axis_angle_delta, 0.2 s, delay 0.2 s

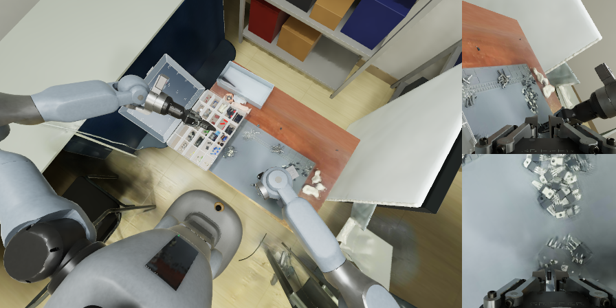R 389 -114 17, 1 0 -100, -45 -89 -1, 10. L 435 172 198, 22 -91 -36, -45 -42 79, 13. Camera 297 -17 896, 14 11 -98, 58 -82 -1

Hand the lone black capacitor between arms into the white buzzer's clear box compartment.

right position: 0.0 0.1 -0.5; rotation: 0.11 0.68 0.72 0.2; gripper: 0.9
left position: 0.0 0.0 0.0; rotation: -0.52 -0.85 -0.08 0.1; gripper: 1.2
